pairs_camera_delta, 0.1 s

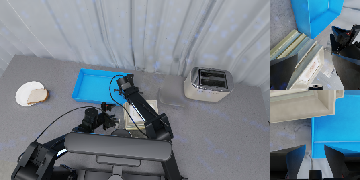R -37 2 986, 0 -10 100, -100 -9 -1, 38. L -121 117 888, 56 -31 77, 10 -89 -44, 65. Camera 1000, 2 -44 -90

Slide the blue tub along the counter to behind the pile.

R: position x=+8 y=-2 z=+27 rotation rx=-0.3 ry=+2.5 rz=+1.1 grip=+1 | L: position x=-5 y=-13 z=-12 rotation rx=+11.3 ry=+1.3 rz=+6.4 grip=+7
